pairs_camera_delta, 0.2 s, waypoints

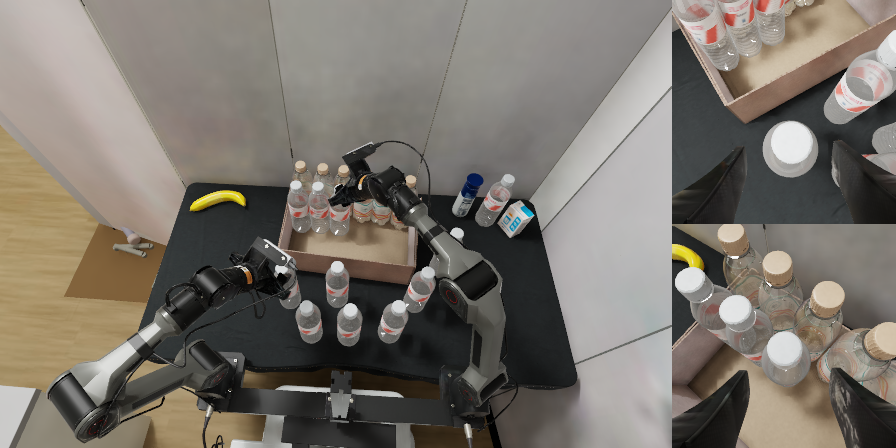R 32 -90 995, -33 -3 94, 85 -45 28, 53. L -143 110 900, 38 -2 93, 80 51 -31, 61. Camera 1057, 0 -53 -85

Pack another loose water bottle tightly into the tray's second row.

R: position x=+46 y=+45 z=-33 rotation rx=-1.8 ry=+0.6 rz=+0.0 grip=+9 | L: position x=+8 y=+0 z=+17 rotation rx=-0.2 ry=-0.8 rz=+0.4 grip=+1
